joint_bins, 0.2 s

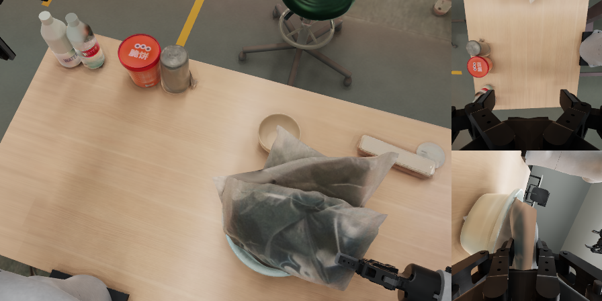R joints -15 23 -28 -154 55 84 27, 239 -221 128, 9 99 -10, -28 12 95, 26. L joints 2 -39 5 -128 3 89 51, 335 302 483, 2 0 -100, -100 0 -2, 85. Camera 100 -33 872, 35 11 -93, 30 -96 0

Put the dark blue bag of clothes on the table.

130 113 124 122 124 128 137 0 128 128 128 128 128 128 128 255
